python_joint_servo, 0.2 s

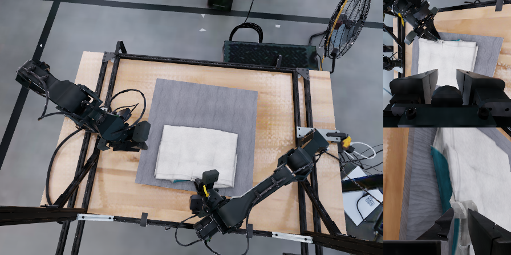R joints 41 139 123 -69 51 27, -209 -3 125, 57 54 -62, 75 -4 66, 12. L joints -29 74 86 -66 -6 -120, -145 180 308, -19 -56 -80, -11 83 -55, 27. Camera -305 20 1022, 32 2 -95, 9 -100 1
right.servo_j([0.711, 2.435, 2.151, -1.209, 0.893, 0.476])
right.gripper.move(0.012)
left.servo_j([-0.499, 1.292, 1.507, -1.160, -0.106, -2.101])
left.gripper.move(0.027)

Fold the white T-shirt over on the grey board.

right.servo_j([0.713, 2.445, 2.154, -1.201, 0.887, 0.480])
right.gripper.move(0.000)
left.gripper.move(0.028)
